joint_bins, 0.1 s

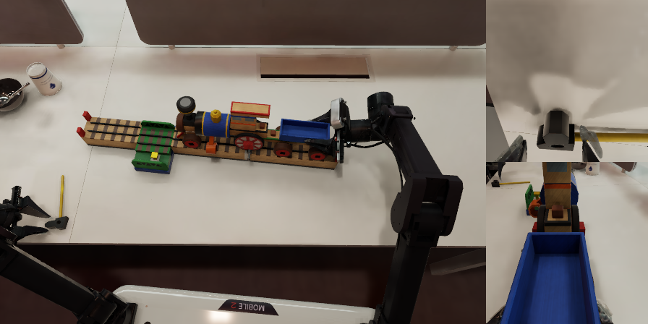R joints 1 133 110 -55 -76 -80, 474 -132 136, 4 97 -25, 100 -4 0, 52. L joints 62 122 92 -82 21 -40, 203 551 32, 10 -49 -87, 96 28 -4, 38. Camera 15 5 878, 43 4 -90, 8 -100 0

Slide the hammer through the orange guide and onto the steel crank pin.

128 128 128 128 128 128 30 128 128 127 129 128 128 110
